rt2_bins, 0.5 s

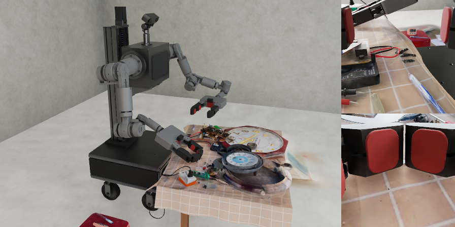R 540 -276 16, 91 -17 -37, -18 -98 1, 1. L 395 162 124, -14 -99 -8, -99 15 -5, 106. Base. Camera 958 -1795 861, -35 87 -34, 93 37 0

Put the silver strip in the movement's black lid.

0 109 155 128 128 126 129 255 128 128 128 128 128 128 1 128 128 128
